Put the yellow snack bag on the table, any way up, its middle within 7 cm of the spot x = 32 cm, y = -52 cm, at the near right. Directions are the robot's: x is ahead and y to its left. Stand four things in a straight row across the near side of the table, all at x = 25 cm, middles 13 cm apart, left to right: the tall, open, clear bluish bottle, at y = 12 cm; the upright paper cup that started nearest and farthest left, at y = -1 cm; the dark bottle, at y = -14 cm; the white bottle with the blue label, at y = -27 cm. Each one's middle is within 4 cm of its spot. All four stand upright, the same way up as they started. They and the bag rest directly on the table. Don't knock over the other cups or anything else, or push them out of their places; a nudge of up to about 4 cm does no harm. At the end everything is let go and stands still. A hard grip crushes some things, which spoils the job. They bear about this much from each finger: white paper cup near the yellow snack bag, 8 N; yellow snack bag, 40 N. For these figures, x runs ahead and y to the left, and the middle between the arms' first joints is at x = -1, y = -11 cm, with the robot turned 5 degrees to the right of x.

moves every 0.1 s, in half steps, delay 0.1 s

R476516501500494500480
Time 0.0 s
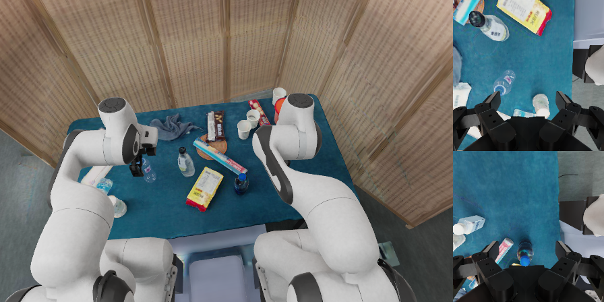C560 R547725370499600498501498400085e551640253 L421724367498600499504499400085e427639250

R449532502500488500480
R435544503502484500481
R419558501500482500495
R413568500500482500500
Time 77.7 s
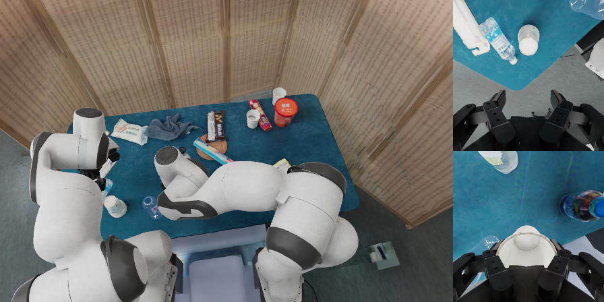C560 R453759349499600500595501469066e536633293 L375731348471591469573500431070e432636260

R502598498
R504598500
R504590502
R506580505
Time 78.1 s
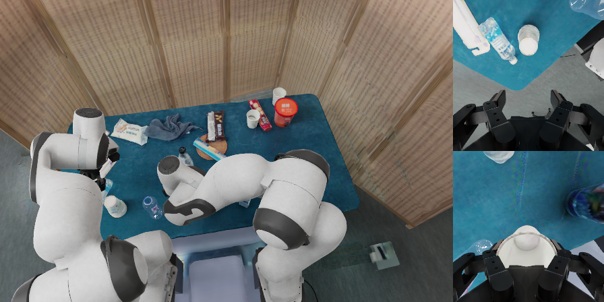C560 R453772348499600500595501468066e531635302 L375731348471591469573500431070e432636260

R507564505
R506554505
R506544505
R504532504
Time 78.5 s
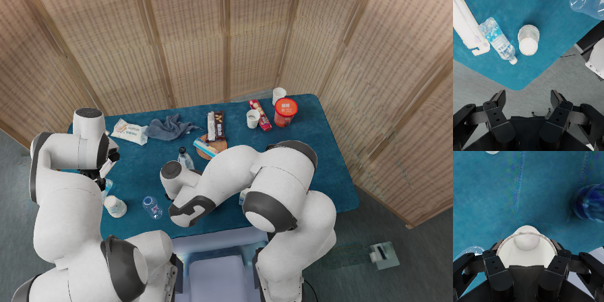C560 R453782348499600499595500468066e527638310 L375731348471591469573500431070e432636260

R504528504
R502526504
R502526502
R500524502
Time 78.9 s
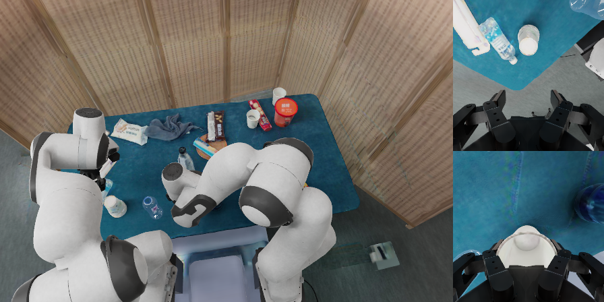C560 R454785348499600499595500468066e525639313 L375731348471591469573500431070e432636260

R500520502
R500516502
R500512504
R499510506
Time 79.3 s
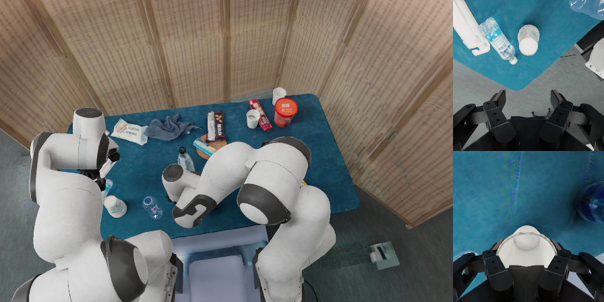C560 R454786347499600499595500468066e525640314 L375731348471591469573500431070e432636260

R499510506
R499510506
R500508504
R498506502
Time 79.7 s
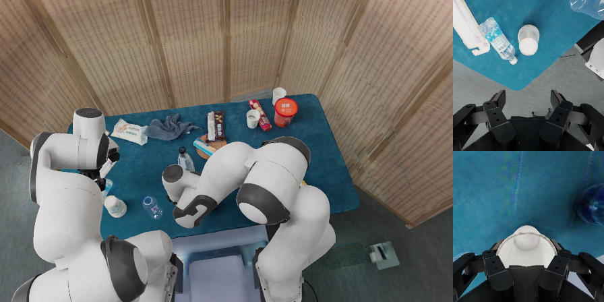C560 R454787348500600500595500469066e524640314 L375731348471591469573500431070e432636260

R498508502
R500510502
R500510500498502500510
R500512500498502500510
